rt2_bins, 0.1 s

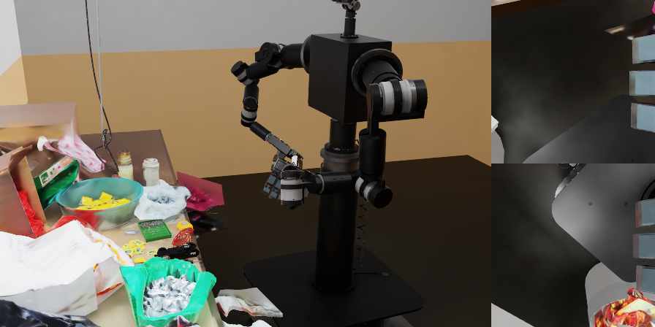R 116 -311 44, 57 -1 -82, -3 -100 -1, 73, tips -111 -55 138, -129 -137 138, -105 -157 138, -80 -175 131. L 266 108 119, 41 9 -91, 21 -98 -1, 70, tips -112 56 137, -126 134 137, -102 155 137, -78 174 129. Base. Head 0 45. Camera 991 1718 911, -31 -89 -34, -94 34 0

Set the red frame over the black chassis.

0 128 128 128 128 128 128 93 128 128 128 128 128 128 128 128 128 128 128 128 128 128 128 128 128 128 102 128 128 128 128 128 128 128 128 128 128 128 128 132 128 128 128 128
